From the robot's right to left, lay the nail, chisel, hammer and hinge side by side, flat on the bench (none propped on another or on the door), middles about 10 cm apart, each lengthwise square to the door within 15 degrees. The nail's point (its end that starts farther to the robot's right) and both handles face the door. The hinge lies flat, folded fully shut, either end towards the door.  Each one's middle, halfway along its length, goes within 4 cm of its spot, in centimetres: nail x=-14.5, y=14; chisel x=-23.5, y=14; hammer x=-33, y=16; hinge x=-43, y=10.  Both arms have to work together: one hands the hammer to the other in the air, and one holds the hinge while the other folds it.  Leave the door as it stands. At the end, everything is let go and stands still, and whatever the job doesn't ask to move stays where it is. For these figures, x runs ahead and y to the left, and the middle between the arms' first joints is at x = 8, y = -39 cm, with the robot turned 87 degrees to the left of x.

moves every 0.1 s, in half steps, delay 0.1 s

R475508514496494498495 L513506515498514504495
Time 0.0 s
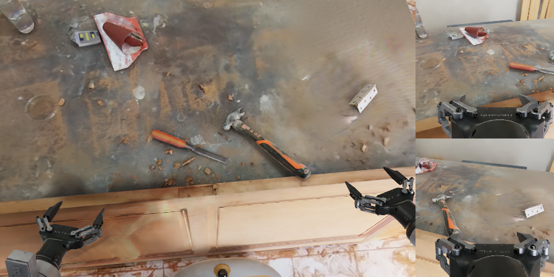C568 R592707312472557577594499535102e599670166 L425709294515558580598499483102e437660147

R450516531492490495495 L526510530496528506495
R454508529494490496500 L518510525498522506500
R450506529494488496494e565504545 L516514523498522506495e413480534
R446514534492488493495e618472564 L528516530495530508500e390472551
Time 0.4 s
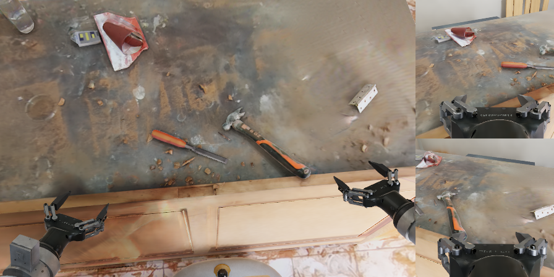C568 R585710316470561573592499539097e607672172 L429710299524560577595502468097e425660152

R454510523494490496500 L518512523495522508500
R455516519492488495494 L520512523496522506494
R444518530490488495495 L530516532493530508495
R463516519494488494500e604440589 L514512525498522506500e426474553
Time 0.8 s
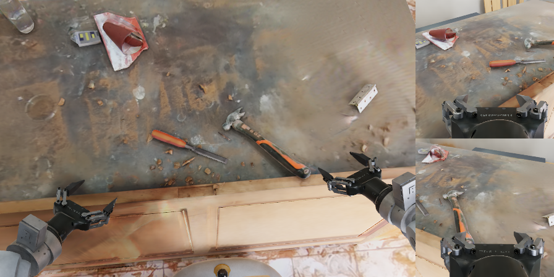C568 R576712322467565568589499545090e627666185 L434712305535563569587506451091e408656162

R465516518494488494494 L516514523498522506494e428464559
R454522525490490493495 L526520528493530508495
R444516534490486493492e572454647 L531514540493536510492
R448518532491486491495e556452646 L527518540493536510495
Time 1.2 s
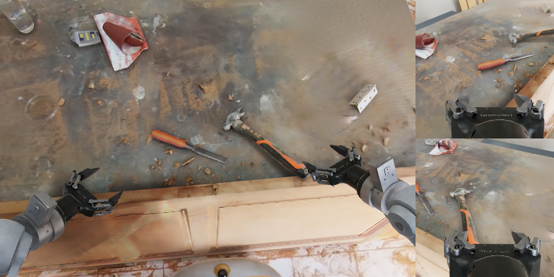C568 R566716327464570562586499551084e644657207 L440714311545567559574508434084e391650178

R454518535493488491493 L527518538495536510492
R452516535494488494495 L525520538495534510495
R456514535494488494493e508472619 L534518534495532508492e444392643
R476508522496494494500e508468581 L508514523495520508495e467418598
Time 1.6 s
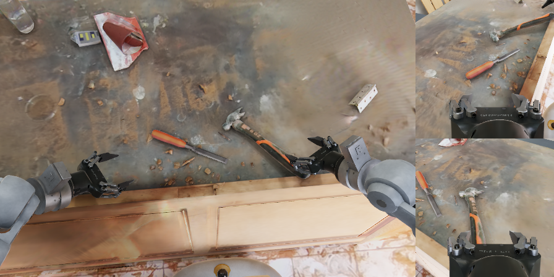C568 R555719333462575554581499559076e651652232 L448717319555571544554510416076e378641202

R480506525496494494500 L498518522493522510500
R464514524494492496500 L520518533493530510494
R460512533494490496500 L537514551495536508495e539642581
R460512531494490496494e484474593 L538508555498536506492
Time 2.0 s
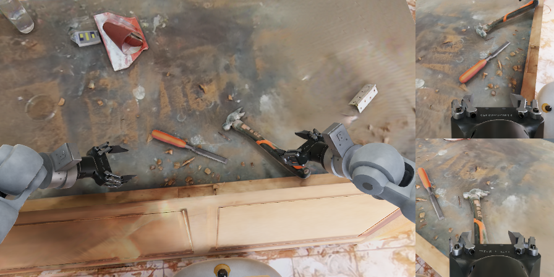C568 R547722338461579547577499564072e650648251 L453721325558577527531509406068e378647221

R466510534496492494494 L527512550495534508495
R466510530496492494493 L529514546495534508492
R464510526494492496500e475474576 L529516546495534508494
R468510528494494496495 L529516544495534510492
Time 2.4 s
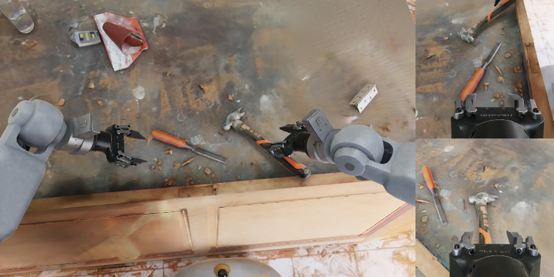C568 R539725342461582542573500569064e646644267 L459723333558581509505507400059e387660242

R472508528496494496500 L529516544495534510495e541494609
R474510522496494496495 L527514540495532508492e535480601
R479508517496494496500e479476547 L518514533493526508494
R483506513 L512514527495520508500
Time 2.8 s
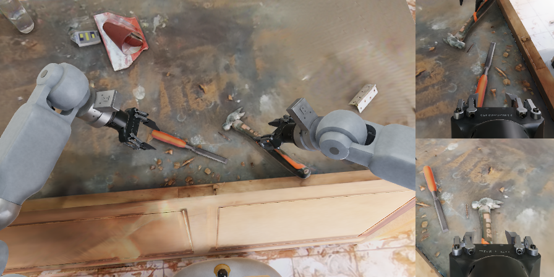C568 R534726346462584538570500571060e641641276 L465725340554584495483505402052e394661259

R493502512 L507510517498510504500
R493504508498498500500 L505508512498508502495e504468530
R494504506e488468527 L505508510498510504500e504460536
R493502508e488462531 L501506514500510506500
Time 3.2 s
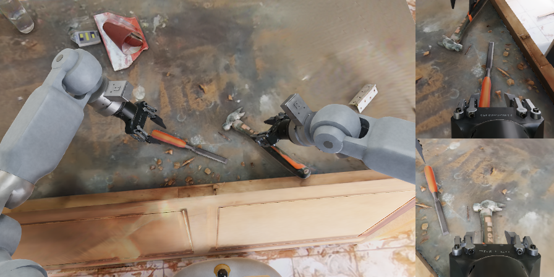C568 R531727348461585536569501573059e639638281 L467727344550586488472502404046e399658269

R497502508500498496500 L505506510498510502500
R496502506 L507506509498508502500
R496502506 L503506510498506504500e506466528
R498502506498500500500e488466523 L505504508498508502500e504460530
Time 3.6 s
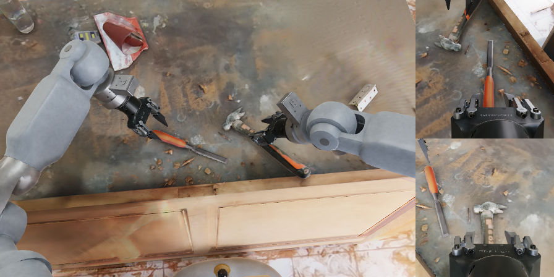C568 R531727349462585536568500573059e637633285 L469728346548586483466501406045e401654274

R496502504e486458527 L499504510500508504500
R502500506 L500506504
hold
hold
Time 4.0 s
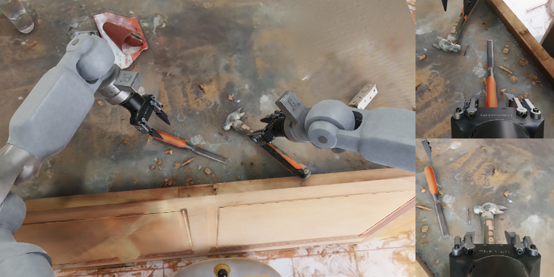C568 R530728349462586535568500573059e635630289 L470728347546587482463500407045e402651278

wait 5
R487524509500498498500 L512524495
R475548520 L523548490500498500500
R475554518 L527554484
R483550515e464500534 L523544486e504496506
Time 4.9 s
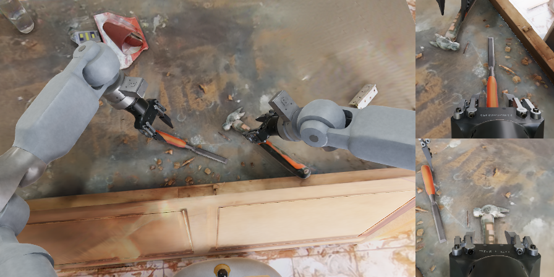C568 R527733352462586535567500574059e631631292 L472734346546587482464500407045e403652278

R485544515e466492534 L525536492e503488510
R487542515 L519538491
R493524510500498500460 L512522495500500500460
R500512500498498500460 L504508496500500500460
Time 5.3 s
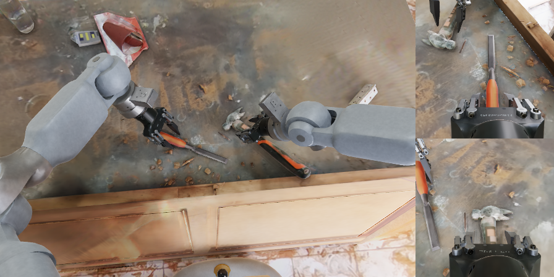C568 R523741355462586535567500574053e625632297 L476742344546587482464500407040e404653279

R504502500500500500460 L500500502500500500465
R504502502500500500470 L500498500500500500477
R504502502500500498470 L500498500500500500476
R504502500500500498470 L500498500500500500476
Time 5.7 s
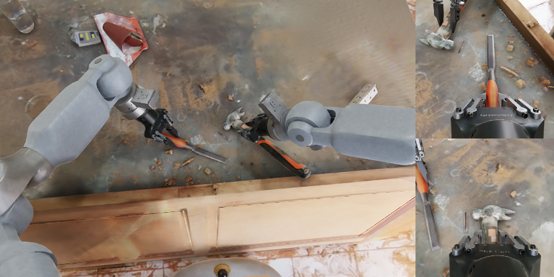C568 R523741355461586534567500575031e625632298 L477742344546587482464500407024e404653279

R504478500 L500474500
R502454500 L500450500
R494434504 L502436504
R488426505e506448500 L504436504e482456505
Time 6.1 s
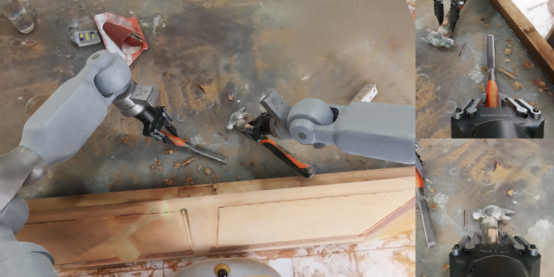C568 R525738354463587534567500574031e626630297 L476737344546587482464499407024e403651279

R492452503e502458502 L504462502e488466505
R494476504 L500488502
R492494497 L500504494
R492494497
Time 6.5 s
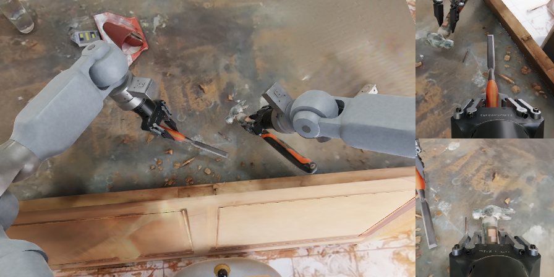C568 R524731355463586534567500574031e627624297 L477730344546587482464500407024e401646279

R494494502
R494494502
R496496502
hold
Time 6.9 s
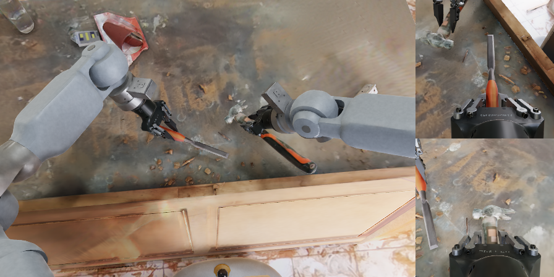C568 R524730355462586534567500574031e627624297 L477730344546587482464500407024e401646279

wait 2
R488492499495504512490 L472498496500482498490
R476486500492508524490 L445496490500466498490
R480486505492510526490 L427496487500460502490
R484490505490508523490e509500491 L441492486500462500490
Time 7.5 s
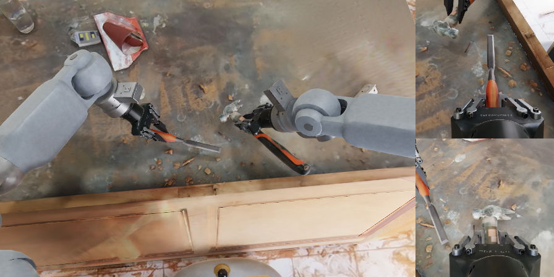C568 R519727354454582532568510573031e628625296 L468730343549587490480500402024e394645271

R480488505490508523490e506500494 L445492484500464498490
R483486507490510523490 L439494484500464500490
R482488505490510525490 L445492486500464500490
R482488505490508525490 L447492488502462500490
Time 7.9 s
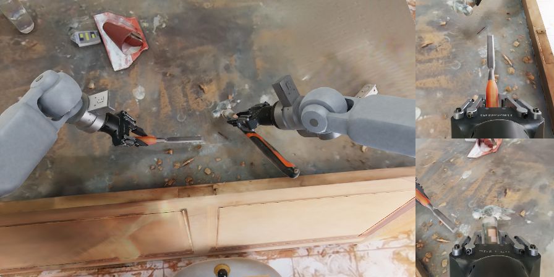C568 R513723355439573530568530567026e630627294 L454729340549587505512499401024e384642255

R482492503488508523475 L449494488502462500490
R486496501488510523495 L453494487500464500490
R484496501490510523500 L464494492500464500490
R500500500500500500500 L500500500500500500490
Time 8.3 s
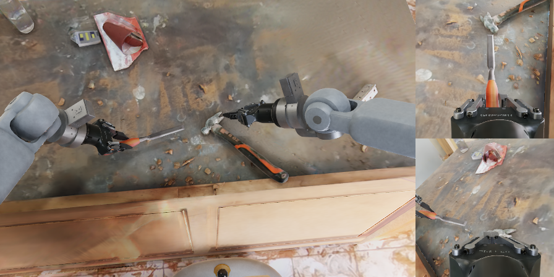C568 R507718356427562529564547561000e631630293 L443729338545587520541499409024e379639244

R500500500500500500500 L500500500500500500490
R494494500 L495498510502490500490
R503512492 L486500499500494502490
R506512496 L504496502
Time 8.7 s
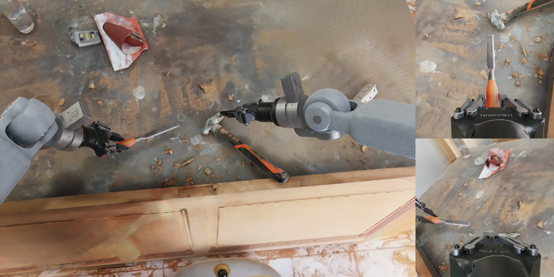C568 R506717356427561529564546561000e631631293 L442729338545587520541499409024e378638242

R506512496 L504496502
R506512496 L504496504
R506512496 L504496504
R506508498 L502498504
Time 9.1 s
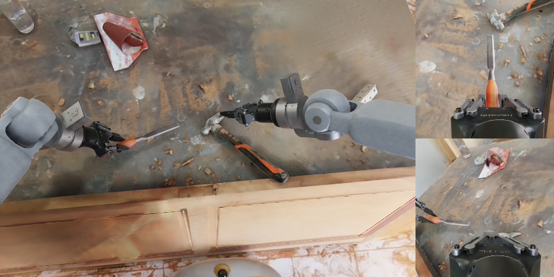C568 R506717356427562529564547561000e631631293 L442729338545587520541499409024e378638242

R506506500
R504504500
hold
hold
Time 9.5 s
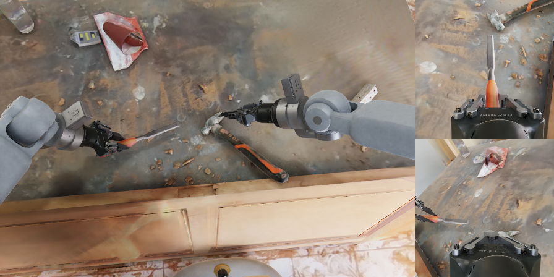C568 R507718356427562529564547561000e631630293 L443729338545587520541499409024e377638241

hold
R509512491505496486514 L490498497500484500490
R515522481508492472514 L480498497500468500490
R508516472510490471524 L473500488500464500490
R504512472510490471516 L477500488500464500490
R506514472510490473520 L477500488500462500490
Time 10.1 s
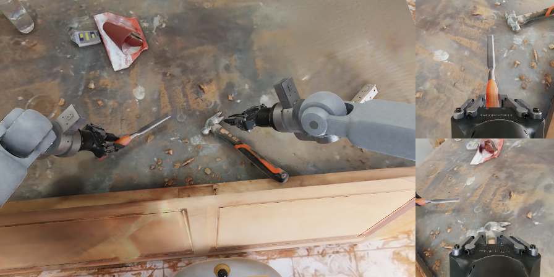C568 R511723353439573530570531565021e630628294 L438728339540587530560500420024e376636236

R504510476510490477513 L479498489500464500490
R506512476507490478517 L477498486498464500490
R503510478507490478511 L477498488498464500490
R501508482507492480514 L475500486498464502490
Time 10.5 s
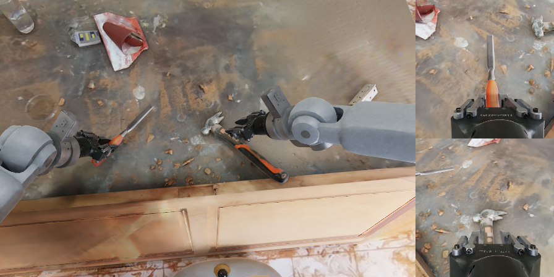C568 R514727349452582532570514570042e627626297 L433727338531586540580499440024e375633230

R499506482505492482509 L477502486498464502490
R501506484505494484511 L479502487500464500490
R501506486505494486507 L479502487500464500490
R497502490502496494505e479470517 L479502487498464500490
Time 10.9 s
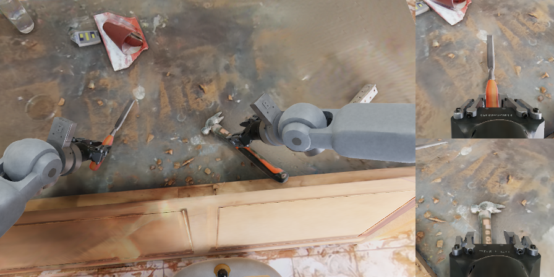C568 R516729346462586534568502573056e623624300 L428727337518587547594500465024e374629227

R494498496e483466515 L482500493500464500490
R496496500 L482504493500464500490
R496498496 L485506491500464500490
R494496498 L485510491500468500490
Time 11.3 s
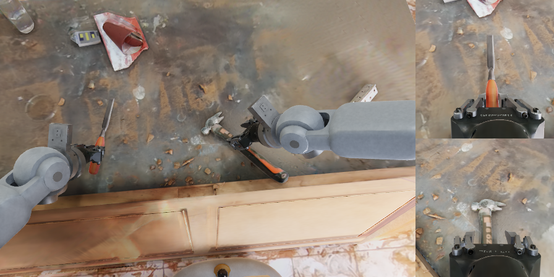C568 R516730346463586534568500573059e621619302 L423728336503586550600500496024e374629227

R494496498e487480507 L483514491500472500490
R494496498e485476509 L487532491498484500490
L497542492
L495542492
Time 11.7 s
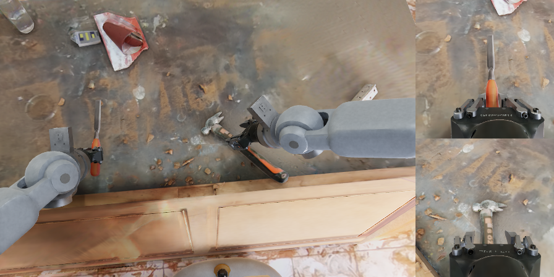C568 R515729345462586534568500574059e620617303 L421732335497586550600499508024e374631228

L494534496
L496528496
Re487480507 L496524494
Re487478507 L496516494
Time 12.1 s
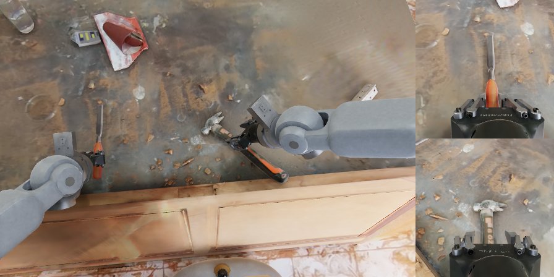C568 R515729345462586534568501574059e619617303 L420737335497586550600499508024e375633230

L498516494
L500516496
L498518496
L498516496
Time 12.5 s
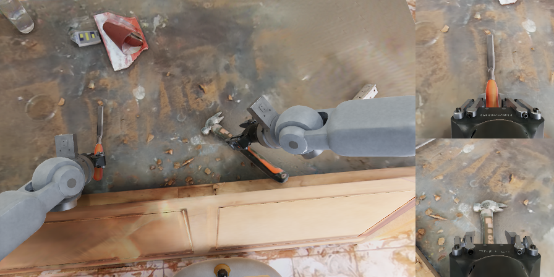C568 R515729345462586534567500574059e618615304 L420739335497586550600499508024e375634230

L498514496
L500510494500500500520
Re494488504 L500506496500500500520
Re494490504 L498506494498500502518
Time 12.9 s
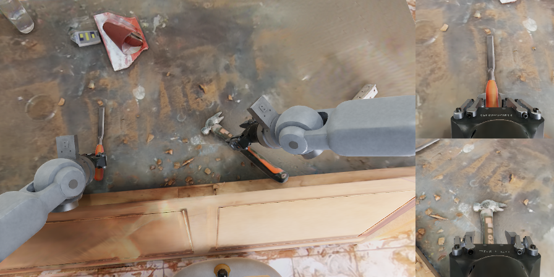C568 R515729345462586534568501574059e618614304 L420741335497586551600499508037e375634230

L499506492498500502506
L500506494
L500506494
L500504494
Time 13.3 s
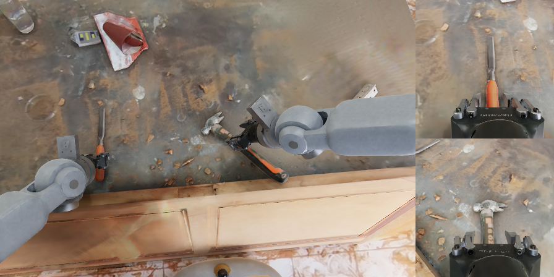C568 R515729345462586534568500574059e617614304 L420741335496586550600500508043e375634231

L500502496
hold
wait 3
R485520511
R470540522
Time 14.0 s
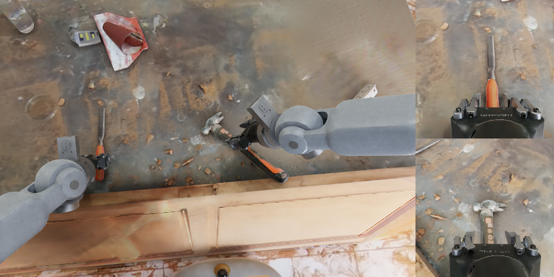C568 R514730346462586534567501574059e616615305 L420741334496586550600500508043e375634231

R472548524
R480542525
R484540523
R485540521
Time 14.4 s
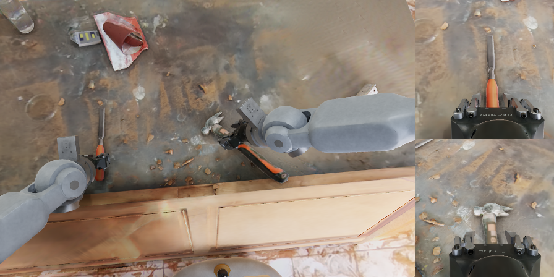C568 R509738349462586533567501574059e610619309 L420741334496586550600500508043e375634231

R491524513502502500460e492530503
R497508508502502500460e502518498
R504502504500500500460
R504502502500500500470
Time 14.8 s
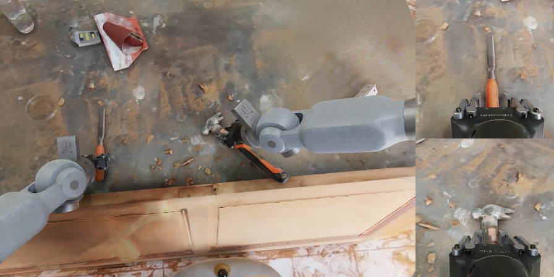C568 R507742351462586534568500574031e608623310 L420741334496586550600500508043e375634231

R504500502500500498470
R504500502500500498470
R502476502
R502452502
